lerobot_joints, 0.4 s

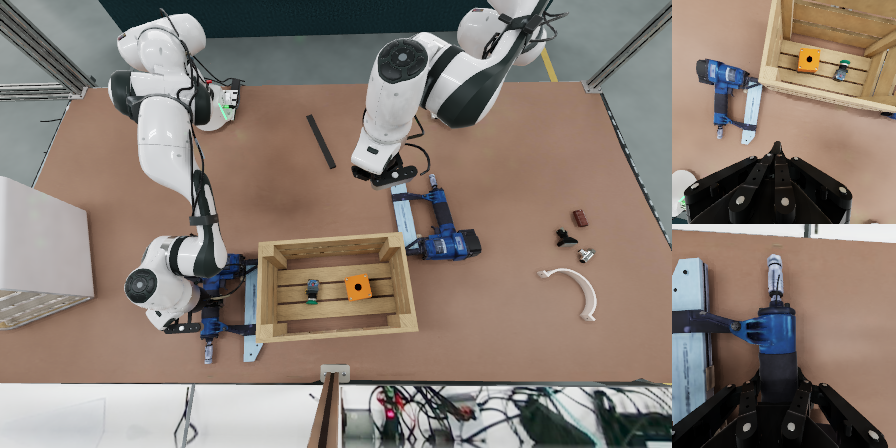R joints 28 65 -31 -61 32 122 -7, 778 -399 25, 7 -2 -100, 7 -100 2, 55. L joints -30 14 -13 -95 4 108 -59, 479 117 315, -1 0 -100, 27 -96 0, 0. Camera 824 27 937, -34 -2 -94, 0 100 -2
{"right_j1.pos": 27.7, "right_j2.pos": 65.0, "right_j3.pos": -31.2, "right_j4.pos": -60.8, "right_j5.pos": 32.3, "right_j6.pos": 122.3, "right_j7.pos": -6.6, "right_grip.pos": 61, "left_j1.pos": -29.9, "left_j2.pos": 13.6, "left_j3.pos": -13.3, "left_j4.pos": -95.4, "left_j5.pos": 3.8, "left_j6.pos": 108.3, "left_j7.pos": -58.9, "left_grip.pos": 0}

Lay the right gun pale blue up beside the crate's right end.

{"right_j1.pos": 27.4, "right_j2.pos": 65.6, "right_j3.pos": -30.9, "right_j4.pos": -60.1, "right_j5.pos": 32.3, "right_j6.pos": 122.2, "right_j7.pos": -6.4, "right_grip.pos": 88, "left_j1.pos": -29.9, "left_j2.pos": 13.6, "left_j3.pos": -13.3, "left_j4.pos": -95.4, "left_j5.pos": 3.8, "left_j6.pos": 108.3, "left_j7.pos": -58.9, "left_grip.pos": 0}
